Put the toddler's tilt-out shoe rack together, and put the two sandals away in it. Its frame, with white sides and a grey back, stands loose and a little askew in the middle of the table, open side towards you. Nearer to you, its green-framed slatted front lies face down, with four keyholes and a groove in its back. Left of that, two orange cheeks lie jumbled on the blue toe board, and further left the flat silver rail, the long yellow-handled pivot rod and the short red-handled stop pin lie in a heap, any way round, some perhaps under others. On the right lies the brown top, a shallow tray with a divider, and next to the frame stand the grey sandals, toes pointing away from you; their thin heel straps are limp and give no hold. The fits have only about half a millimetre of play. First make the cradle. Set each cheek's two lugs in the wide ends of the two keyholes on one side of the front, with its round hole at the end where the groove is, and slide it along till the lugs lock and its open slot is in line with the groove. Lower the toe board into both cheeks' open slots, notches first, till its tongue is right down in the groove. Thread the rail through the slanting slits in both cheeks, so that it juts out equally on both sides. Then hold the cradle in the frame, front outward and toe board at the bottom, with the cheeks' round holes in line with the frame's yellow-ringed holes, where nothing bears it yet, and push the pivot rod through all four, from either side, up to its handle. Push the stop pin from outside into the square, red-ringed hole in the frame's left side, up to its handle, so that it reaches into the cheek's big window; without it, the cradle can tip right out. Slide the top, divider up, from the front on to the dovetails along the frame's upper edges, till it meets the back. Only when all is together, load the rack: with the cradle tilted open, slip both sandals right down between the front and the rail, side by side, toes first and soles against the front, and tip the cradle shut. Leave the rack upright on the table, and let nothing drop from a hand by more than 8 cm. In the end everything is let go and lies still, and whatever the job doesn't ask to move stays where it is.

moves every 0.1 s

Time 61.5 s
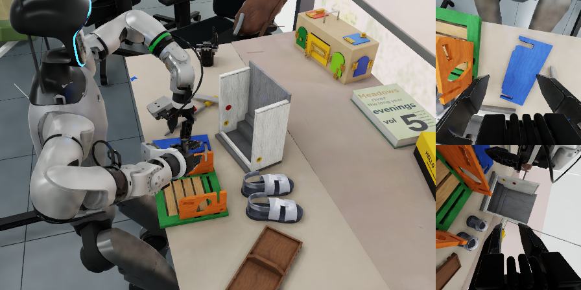C541 R490652418550533580500408538027e442612352 L473681459488596476456517588079e448616495

L506505509512514491500
L506505508510512492500e502503499
L506504507508510493500e501504500
L507502506507509492500
L508501506508509492500
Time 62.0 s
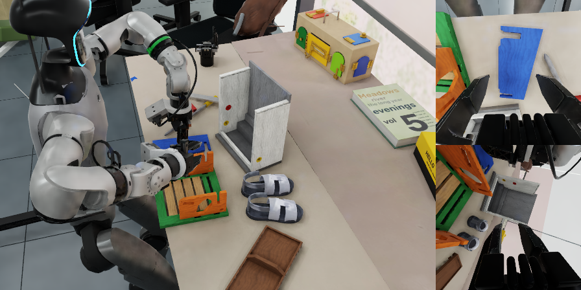C541 R490652418550533580501408538027e442612352 L473684462494599492475507597079e449617495

L506502506508510493500
L506501504505506495500
L504500503503502497500
L504499501
L504498500
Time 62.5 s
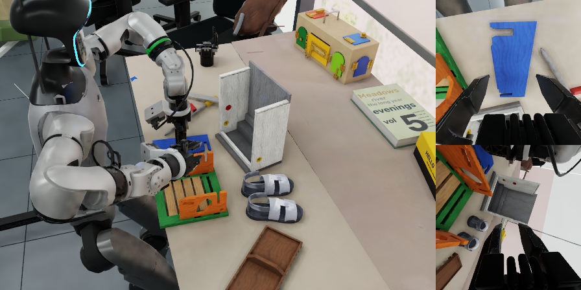C541 R490652418550533580501408538027e442612352 L474684464498600498483502599079e450617494

L504498500
L504498500
L503498500
L502499500
hold
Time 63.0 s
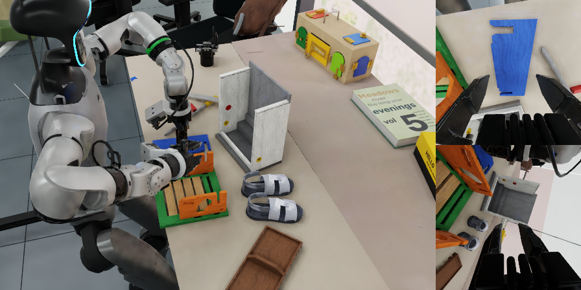C541 R490652418550533580501408538027e442612352 L474684464499600498483501599079e450617494

hold
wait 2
L501505500
L501510500
L501512500
L500508501
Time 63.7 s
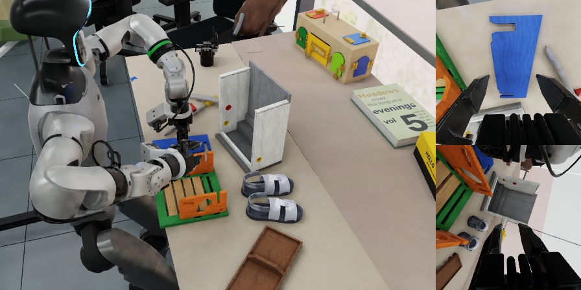C541 R490652418550533580501408538027e442612352 L475687463499600498483502598079e451618494

L499508501500499500500
L499509501
L499510501
L499510501501500500500
L499509501
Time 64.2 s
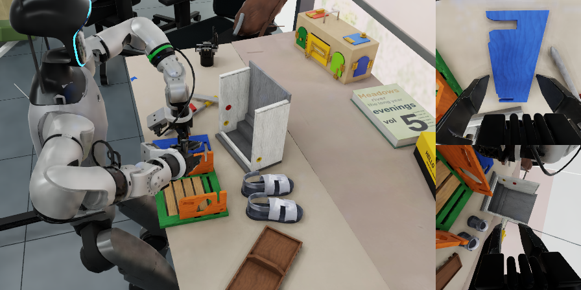C541 R490652418550533580501408538027e442612352 L475690463500600498482502598079e451620493

L499506501
L499503501
L498502501
L498502501
L498502501
L498501500
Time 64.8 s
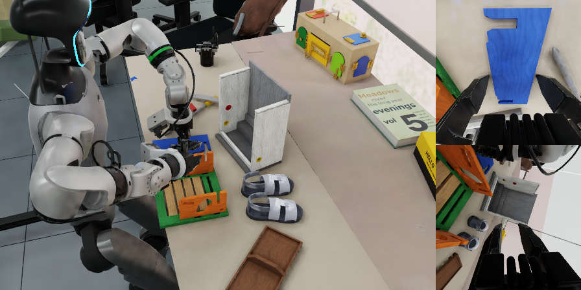C541 R490652418550533580501408538027e442612352 L475691464500600499482501598079e452621493

L499501500
hold
L500500500500500500460
L500500500500500500460
L500500500500500500460
L500500500500500500460
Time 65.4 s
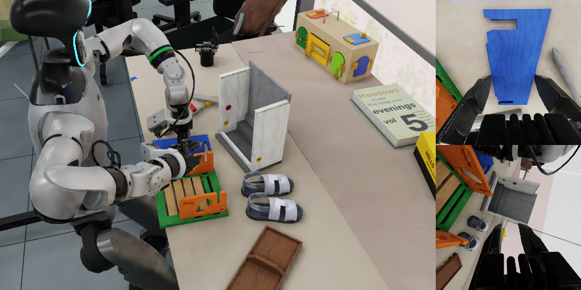C541 R490652418550533580501408538027e442612352 L475691464499600499482501598069e451620493

L500500500500500500460
L500489500500499500490
L501477500499498500490
L503471497496491501490
L503473492493486502490
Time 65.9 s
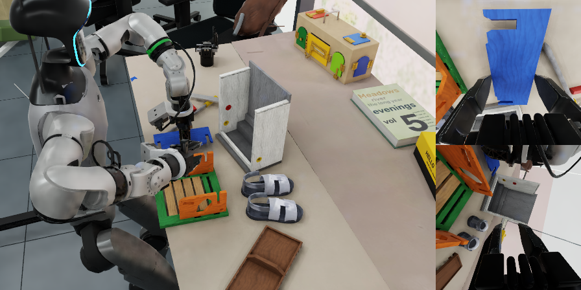C541 R490652418550533580501408538027e442612352 L476684464500600498476502597069e450617494

L505476490492481503490
L508477491491479502490
L509477491491478502490
L510477492491478502490
L510476491491478502490
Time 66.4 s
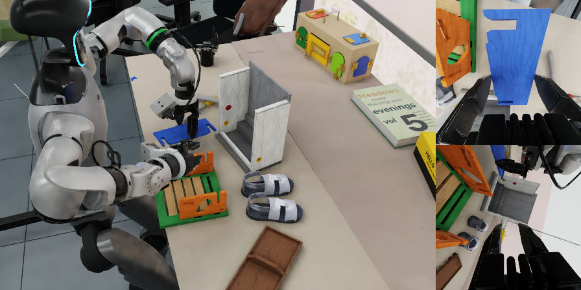C541 R490652418550533580501408538027e442612352 L479675461499599486448511585069e448614495

L510476491491478502490
L510476491491478502490e495498504
L510477492490478502490e496499504
L512477491491477502490
L513478491491478502490
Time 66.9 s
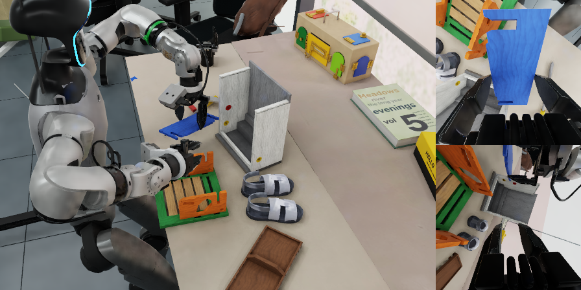C541 R490652418550533580501408538027e442612352 L483667458501597475423517562069e447612496

L515481490492478504490
L515484490492479505490
L518487489493479506490
L520489489493479507490
L523493488494479509490
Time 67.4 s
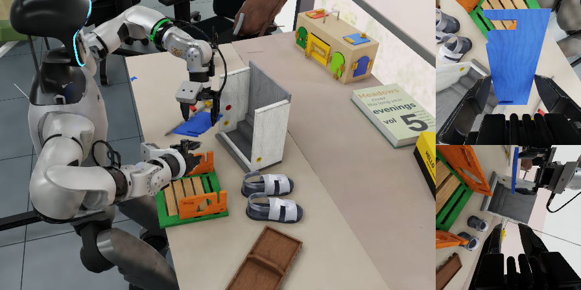C541 R490652418550533580501408538027e442612352 L489663454500595468407512534069e451612491

L525495488495479510490
L525495485495479509490
L524494483495478509490
L519491479496479507490
L515489477497480506490
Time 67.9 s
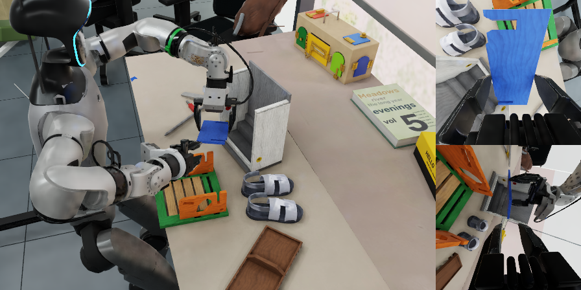C541 R490652418550533580501408538027e442612352 L498663445497593464400499505069e459614480

L511489481498484504490
L508490484498487503490
L507490487498489501490
L505491488498491501490
L504492490498493500490
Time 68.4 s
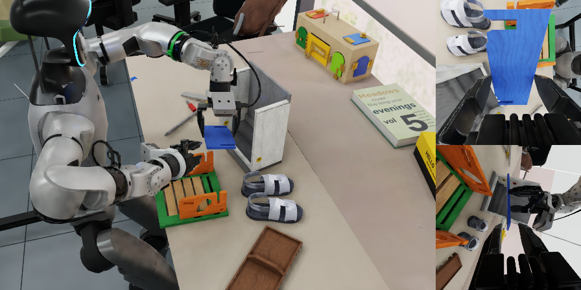C541 R490652418550533580501408538027e442612352 L500661439498593462401494489069e462613473

L504493491499494500490
L504493491499495500490
L504493491499495500490
L504492491499494500490
L504493494499496500490
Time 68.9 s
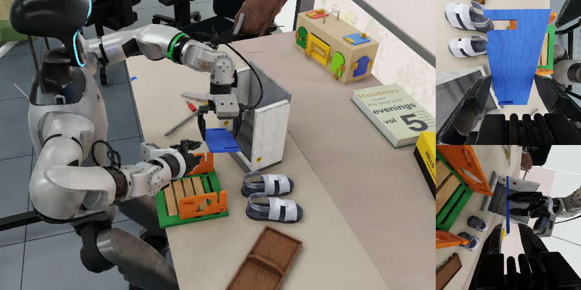C541 R490652418550533580501408538027e442612352 L501660435499593462402492483069e462613470

L503494497
L503495500
L502495499
L502495499
L502496499
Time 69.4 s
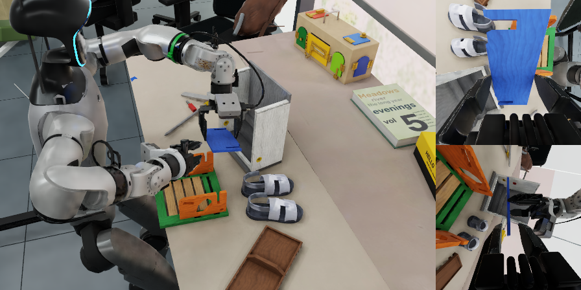C541 R490652418550533580501408538027e442612352 L501659435500593462402492481069e462613469

L501497499
L500498499
hold
hold
hold
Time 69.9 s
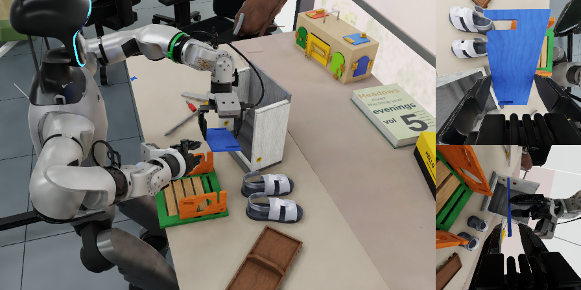C541 R490652418550533580501408538027e443612352 L501659434500592461402492481069e462613469

hold
R506504510
R511507518501499500500
R514507520
R513503509
R511501508
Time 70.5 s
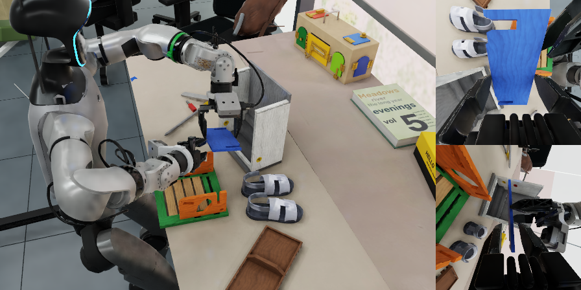C541 R493656424549534581501407538027e451616354 L501659434500592461402493481069e462613469

R510501509
R509501511501501498500
R509500509
R508499508
R507500507
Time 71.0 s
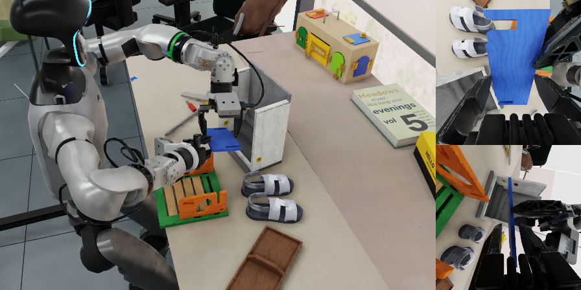C541 R496657428550533580501407537027e456618356 L501659434500592462402493481069e462613469

R506500507
R506499507
R505498505
R504497503
R503496502
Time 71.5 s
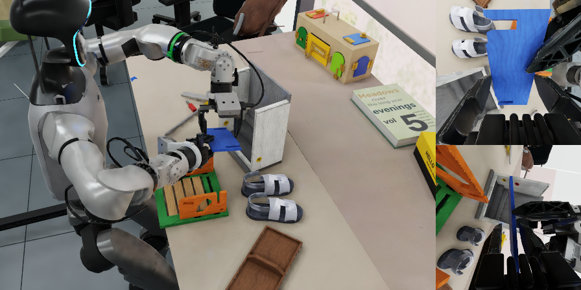C541 R497658430550533580501407537027e458620358 L501659434500592461402493481069e462613469

R502496502
R502496502
R501496502
R501497502
R500498502
hold
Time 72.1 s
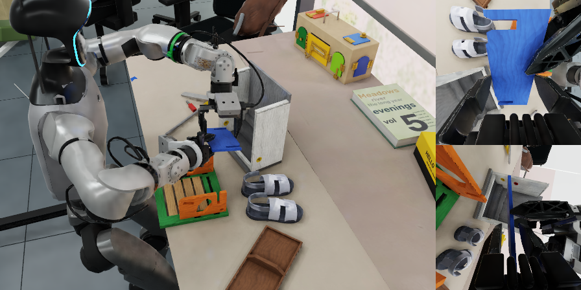C541 R498657430550532580500407537027e458620358 L501659434500592461402493481069e462613469

hold
hold
hold
R500500500500500500472
R500500500500500500472
R500500500500500500487
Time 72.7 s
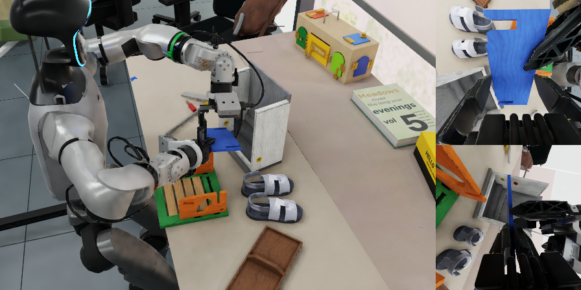C541 R498657430550532580500407537006e458620358 L501659434500592461402493481069e462613469

R500500500500500500495
R500500500500500500495
R500500500500500500495
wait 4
L500500500500500500514
L500500500500500500511
L500500500500500500510
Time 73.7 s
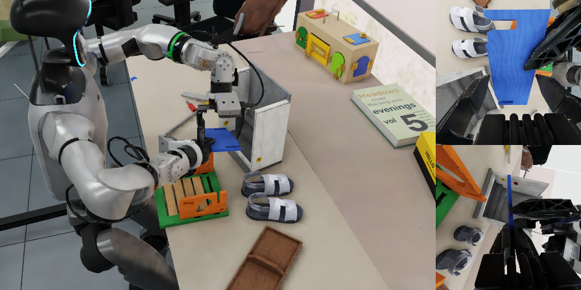C541 R498657430550532580500407537006e458620358 L501659434500592461402493481078e462612469

hold
hold
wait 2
L500486506
L500472512499499499500
L500476511
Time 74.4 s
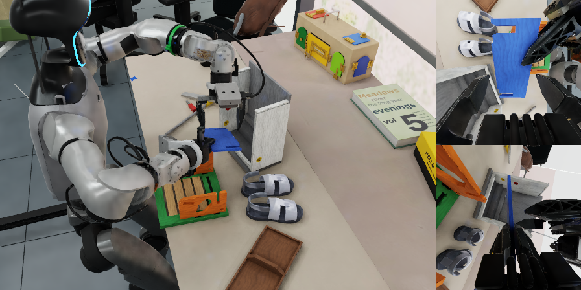C541 R498657430550532580500407537006e458619358 L502652437502592461402494480079e461610471

R500498497500501507495 L495488508495496497500
R500495495500503515495 L491494505490493494500
R500494492500504521495 L487495503486491492500
R500495491500504523495 L484497498485492491500
R499496492500504524495 L484499497484492491500
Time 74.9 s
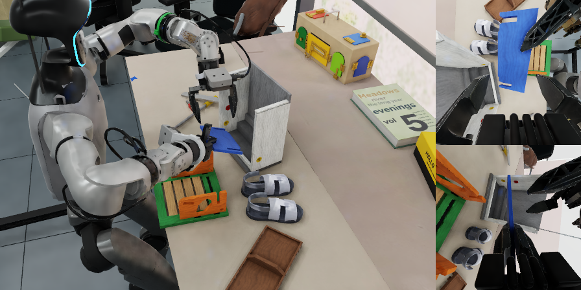C541 R498655428546542578520409537006e456616357 L499650441517585449405500468079e456610485

R499496492500504524495 L484501497484492490500
R500497491500505523495 L485503496484492489500
R501497491501505523495 L486504496484492488500
R501498491501505523495 L486505495483492488500
R501498491501505523495 L487506496483492487500
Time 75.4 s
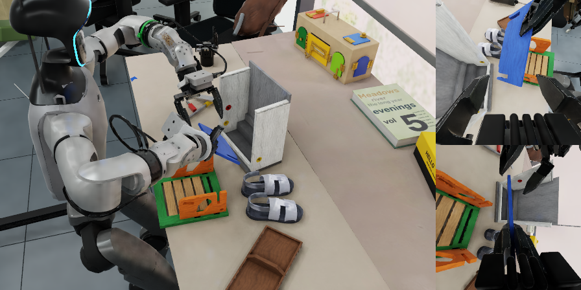C541 R497654425534556575552422535006e455614357 L493655444538568437413503451079e444620500

R501499491501505523495 L487508496483492487500
R501499492501505523495 L487509496483492487500
R501499493501504522495 L487511497483492486500
R501499493501504522495 L489513499484492485500
R501500492501505522495 L489518500484491485500
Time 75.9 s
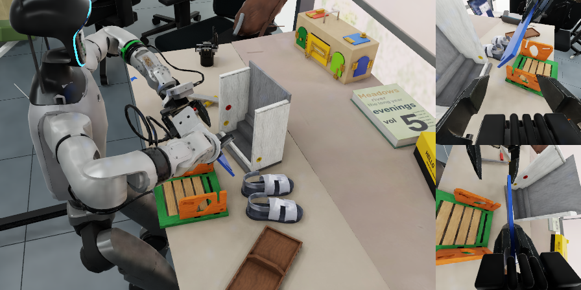C541 R497654421515566573580448531006e457614358 L487665445559542431424502435079e429632506

R501500492501505521495 L489521501485492486500
R502500494501504514495 L492512499489495489500e481526497
R502500495501503512495 L494510499491496491500e484524495
R502501496501503511495 L495511500492496492500
R502501496501503511495 L494512501492495492500
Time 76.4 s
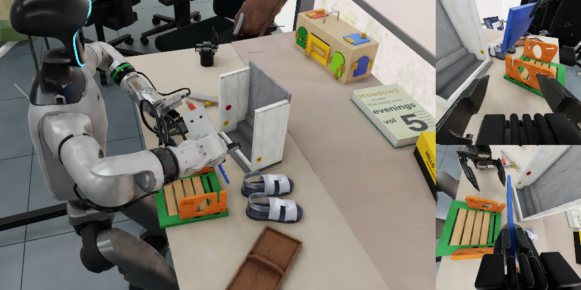C541 R497655419504568573590466527006e459614359 L484673446571523433431500427079e420643505

R502501496501503510495 L494510501494496493500
R501501496500502507495 L493508499495498496500
R501503495500503510495 L495504498497500498500
R501504494500504514495e505508502 L495501497
R501504494501504514495e506509503 L495500496
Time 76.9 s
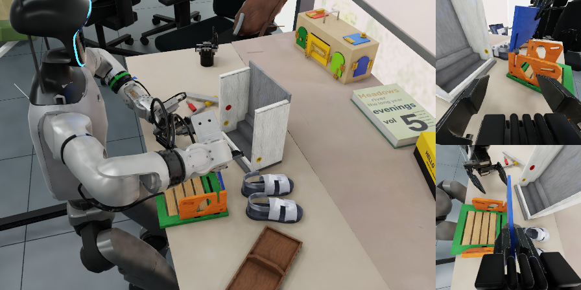C541 R496658417494569572595482524006e461616361 L484675448574517435434501425079e418647503

R503501495501504513495 L494500495
R503500495502503513495 L494501495
R502503494501504515495 L494500495
R502501495501503510495 L495500496
R502500497501502505495 L497500497
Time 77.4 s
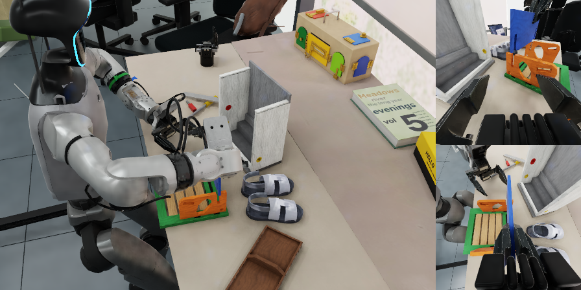C541 R497659416485567573598499521006e464618362 L482675447574516434434500425079e418647503

R501499498 L499500498
hold
hold
hold
hold
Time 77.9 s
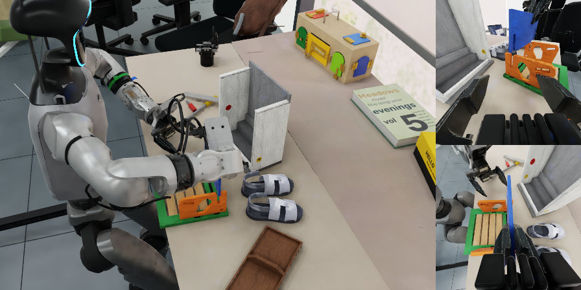C541 R497659416485566574598500520006e464618363 L482675447574516434433500425079e418647503

hold
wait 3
R499501502499499500495
R498502504498498501495
R498505503498498501495
R499506502
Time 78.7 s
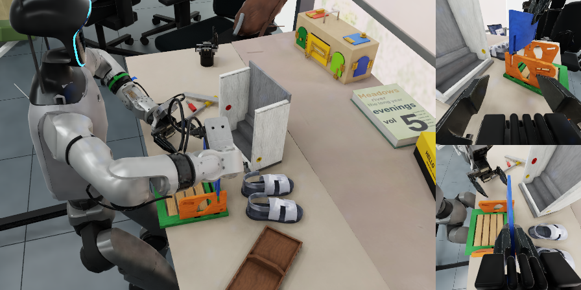C541 R497659416483566573598501521006e464618363 L482675447574516434433500425079e418648503

R501507500
R501509500
R501510501
R500509501
R500509500
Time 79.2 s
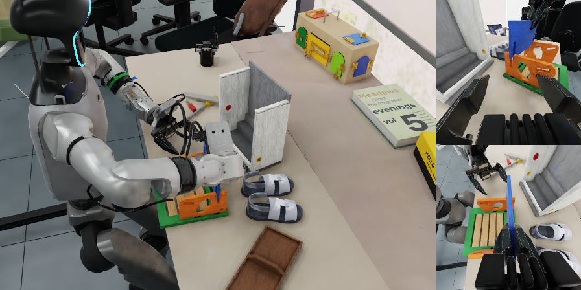C541 R497662416483566573598502521006e465620363 L482675447574516434433500425079e418648503

R500509500
R500509500
R501509500
R501509500
R500509501
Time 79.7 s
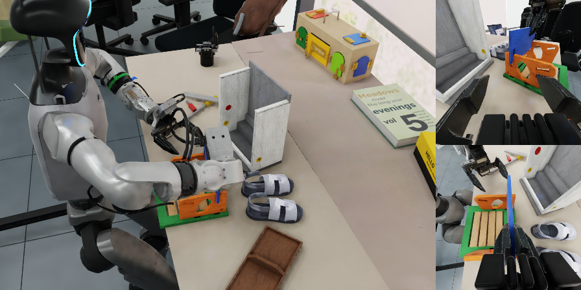C541 R497666416483566573598502521006e465621364 L482675447574516434433500425079e418648503

R500506500
R500503501
R500502501
R500502501
R500502500
R500502500
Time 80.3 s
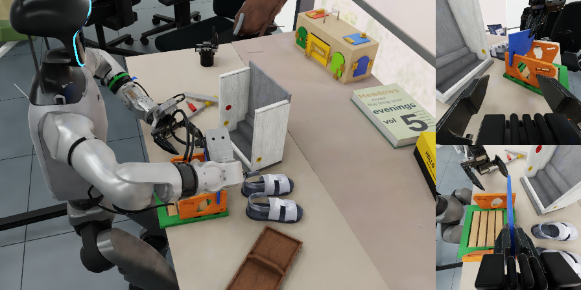C541 R497667416483566573598502521006e465622364 L482675447574516434433500425079e418648503

hold
hold
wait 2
R500502500
R500505500
R500506500
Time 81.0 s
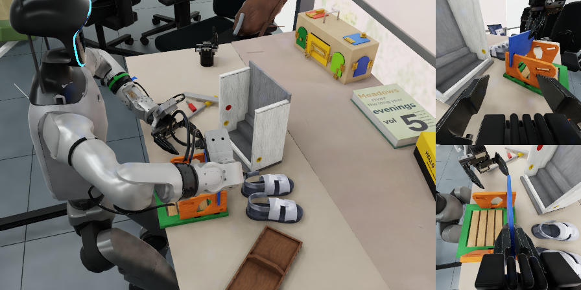C541 R497667416483567573598501522006e465622364 L482675447574516434433500425079e418648503

R500507500
R500507500
R500508500
R500508499
R500509499
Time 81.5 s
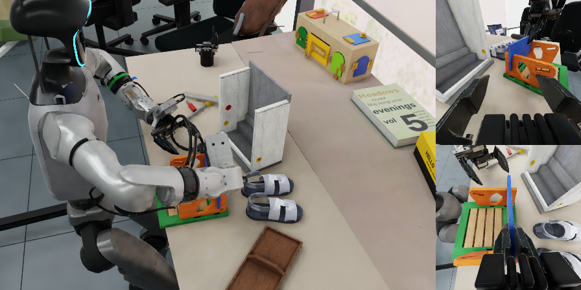C541 R497671417483567573598501522006e466624364 L482675446574516434433500425079e418648503

R500509499
R500508500
R500507500
R500508500
R500508499
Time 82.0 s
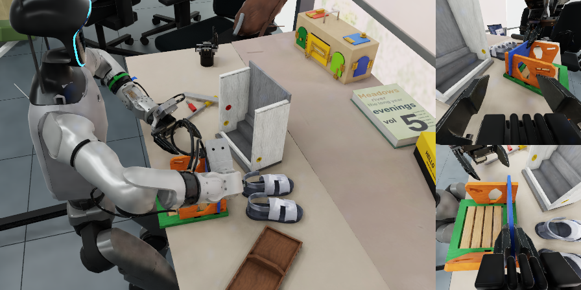C541 R497674417483567573598501522006e467626365 L482675446574516434433500425079e418648503

R500508499
R500508499
R499506500
R499504499
R499502499
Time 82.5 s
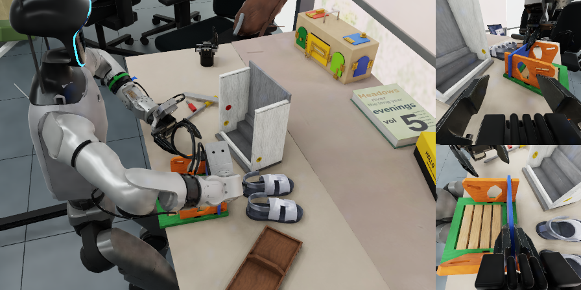C541 R497676417483566573598501522006e467627366 L482675446574516434433500425079e418647503

R499502499
R499502499
R499502499
R499502499
R499502499
R499502499
R499502499
R499502499 L498499515501497501460
R499502499 L497498530501494503460
R500502499 L497495540501493503474
R500502499 L500493527499495501492
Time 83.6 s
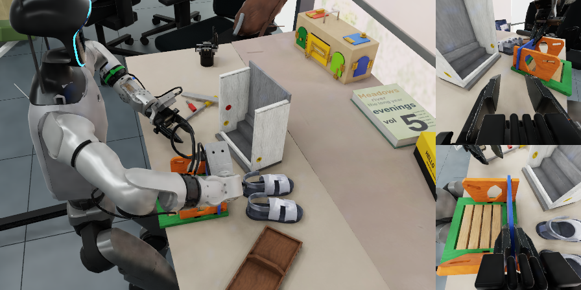C541 R497676417483566573598500522006e467627366 L481675456576520438437499422040e414642505

R499502499 L500494528499495501500
R499502499 L499497535500493502500
R499502499 L499498544501492503500
R499502499 L501497530501494501500
R499502499 L501498531501494501500
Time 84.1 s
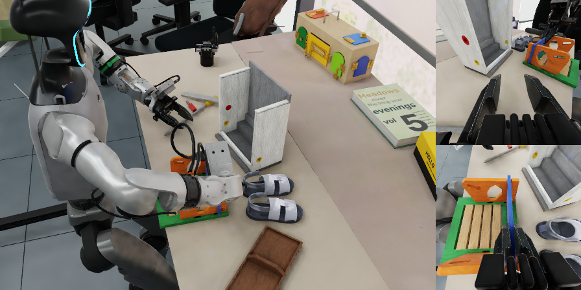C541 R497676417483566573598500522006e467627366 L480675469580523445443497418039e411635507

R499502499 L499500536501493502500
R500502499 L498501546502491503500
R499502499 L500500533501494502500
R499502499 L500501533502494502500
R499502499 L499502538502493502500
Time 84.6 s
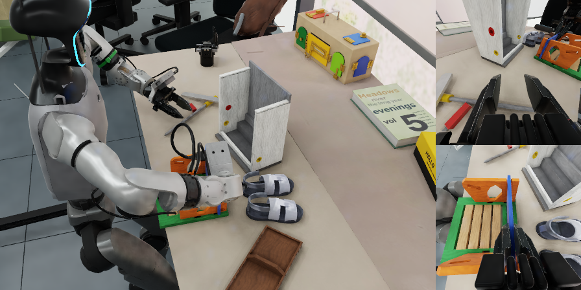C541 R497676417483566573598500522006e467627366 L478676482583528451450496413039e409632508

R500502499 L498504547503491503500
R499502499 L499502535502493502500
R499502499 L499503536502493502500
R499502499 L498504540503493502500
R500502499 L497506549503491503500
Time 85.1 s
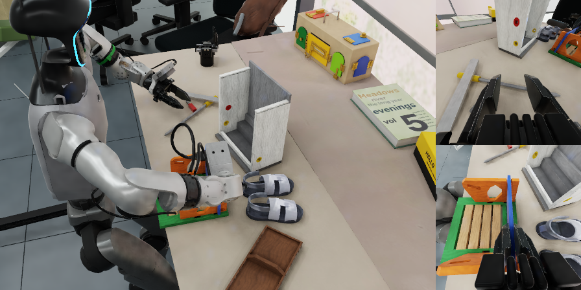C541 R497676417483566573598500522006e467627366 L477678495585532458457495410039e409631508

R499502499 L498504536502493502500e496506499
R499502499 L498506536503492502500e497509498
R499502499 L498507540503492502500
R499502499 L497508545504492503500
R499502499 L497506537503493503500
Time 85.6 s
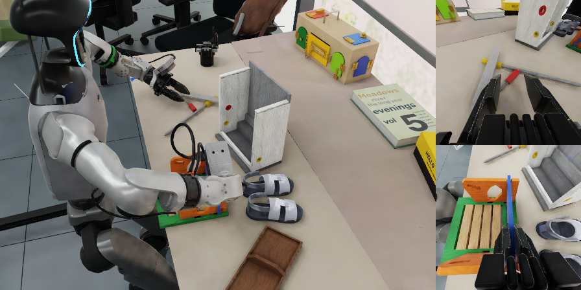C541 R497676417483566573598500522006e467627366 L476682511587536467466495406039e409636507

R499502499 L496505533503494503500
R499502499 L497505529502494502500
R499502499 L496505528502494502500
R499502499 L496503526502495502500
R499502499 L496502523502495501500
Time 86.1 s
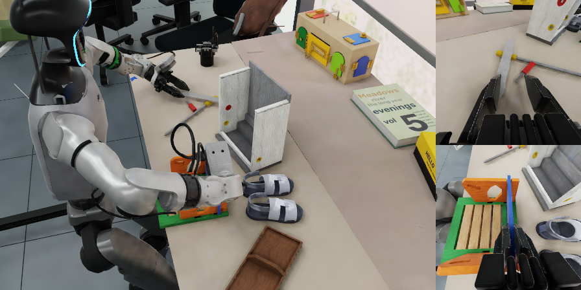C541 R497676417483566573598500522006e467627366 L476684519587539471470495405039e411639506

R499502499 L497502520502495501500
R499502499 L496501517502496501500
R499502499 L497500517502496501500
R499502499 L496501516502496501500
R499502499 L497501516502496501500
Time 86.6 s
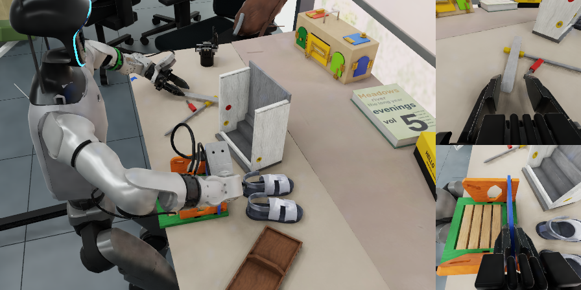C541 R497676417483566573598500522006e467627366 L475686523588540474473496404039e413642505

R499502499 L497500513502497501500
R499502499 L497500511502497501500
R499502499 L496500508
R500502499 L497499507
R500502499 L497499507
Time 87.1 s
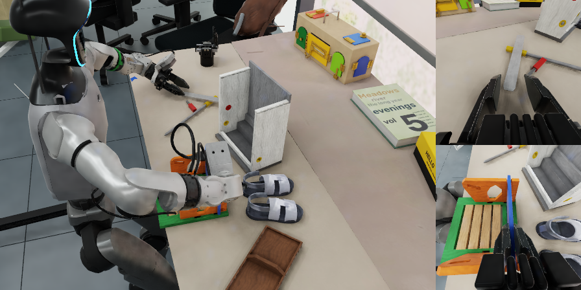C541 R497676417483566573598500522006e467627366 L475686524588540475475496403039e414643505

R499502499 L497499508
R499502499 L497499507
R499502499 L499499504
R499502499 L500499502
R499502499
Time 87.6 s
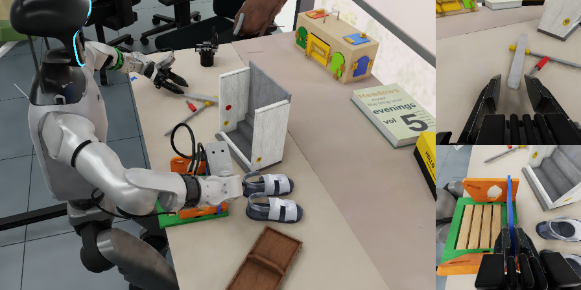C541 R497676417483566573598500522006e467627366 L475686526588541477476497403039e414643505

R499502499
R499502499
R499502499 L500503498498500498500
R499502499 L500505497497499496500
R499502499 L501504498497498496500
R499502499 L501504499
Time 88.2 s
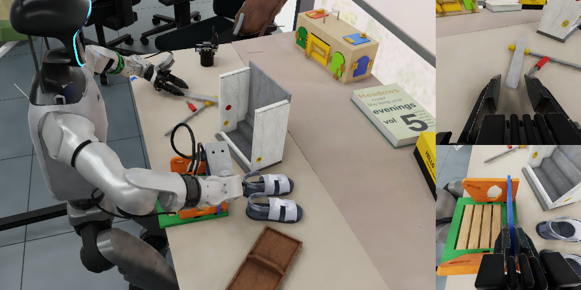C541 R497676417483566573598500522006e467627366 L475687526590538477477495403039e415645504

R499502499 L500507499
R499502499 L500508499
R499502499 L499508499
R499502499 L499508499
R499502499 L499506498
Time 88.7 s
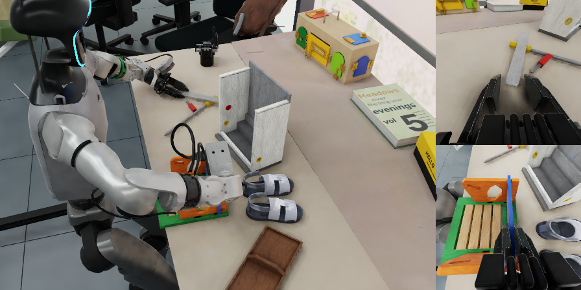C541 R497676417483566573598500522006e467627366 L475690526590537478478495402039e417648503

R499502499 L499503499
R499502499 L499503498
R499502499 L499503498
R499502499 L499503498
R499502499 L500503497
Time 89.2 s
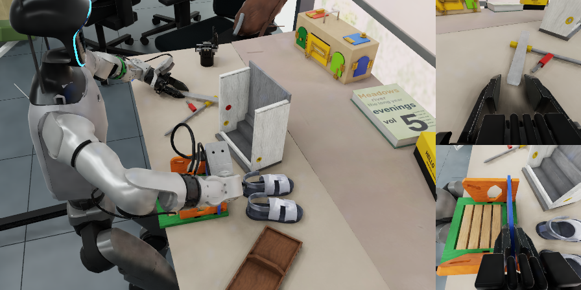C541 R497676417483566573598500522006e467627366 L475690526590537478478495402039e418649502

R499502499 L500502497
R499502499 L500502498
R499502499 L499502498
R499502499 L499502499
R499502499
R499502499
